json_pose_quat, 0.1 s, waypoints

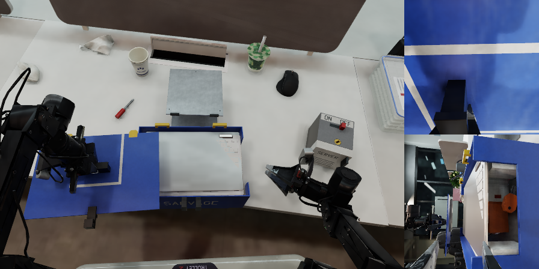R 278 -222 147, 52 85 -12, 0 -13 -99, 40. L 280 248 191, 1 -22 -97, 100 5 0, 15. Camera 4 8 850, 49 -5 -87, -4 -100 4
{"right": {"position": [0.278, -0.222, 0.147], "rotation": [0.633, -0.726, 0.178, -0.201], "gripper": 0.040}, "left": {"position": [0.280, 0.248, 0.191], "rotation": [0.081, 0.684, 0.721, -0.078], "gripper": 0.015}}

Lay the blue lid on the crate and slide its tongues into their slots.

{"left": {"position": [0.290, 0.180, 0.200], "rotation": [0.097, 0.673, 0.729, -0.083], "gripper": 0.000}}
